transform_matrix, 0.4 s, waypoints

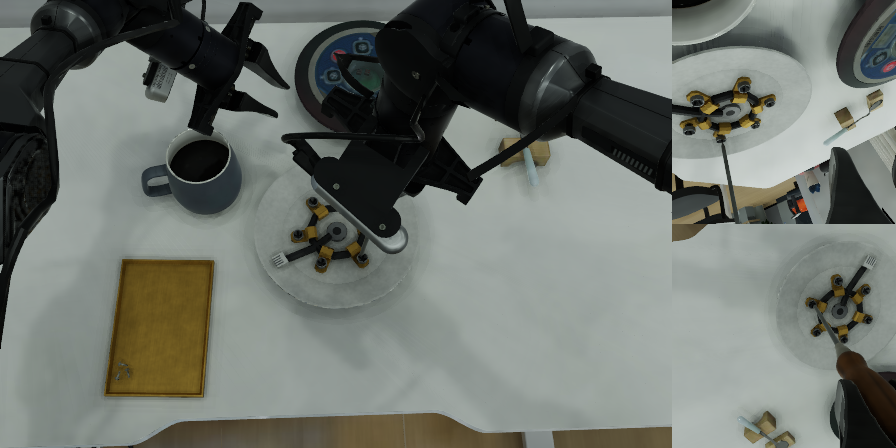R 312 -39 271, 7 5 -100, 60 80 8, 21. L 477 72 169, 0 -63 -78, 84 -42 34, 29. Camera 8 34 863, 41 -4 -91, -5 -100 2
right matrix: -0.797 0.600 0.066 0.312 0.603 0.796 0.054 -0.039 -0.020 0.083 -0.996 0.271; gripper: 0.021
left matrix: 0.536 0.844 0.004 0.477 0.659 -0.415 -0.627 0.072 -0.528 0.339 -0.779 0.169; gripper: 0.029

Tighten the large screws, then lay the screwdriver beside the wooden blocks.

right matrix: -0.797 0.601 0.058 0.312 0.603 0.796 0.047 -0.039 -0.018 0.073 -0.997 0.265; gripper: 0.010
left matrix: 0.536 0.844 0.008 0.477 0.659 -0.413 -0.628 0.072 -0.527 0.342 -0.778 0.170; gripper: 0.030
